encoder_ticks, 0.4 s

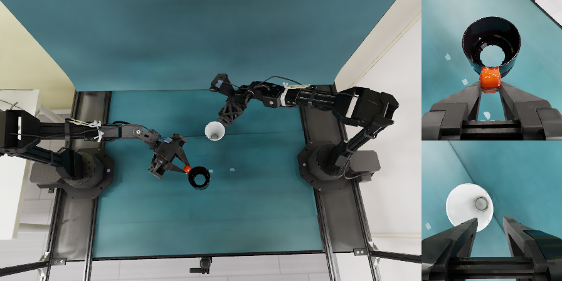R joints -30 6 20 16 44 -6, 181 -71 134, 3 42 -91, 84 -51 -21, 28. L joints 11 -10 40 -62 37 89, -29 71 176, -41 -64 -65, -83 56 -2, 19. Camera -238 -7 1002, 35 -1 -94, -3 -100 0
1709,2111,2271,2226,2545,1983,28,2171,1939,2498,1347,2470,3065,19

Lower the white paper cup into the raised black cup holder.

1730,2124,2268,2216,2531,2009,27,2173,1946,2493,1352,2471,3059,0
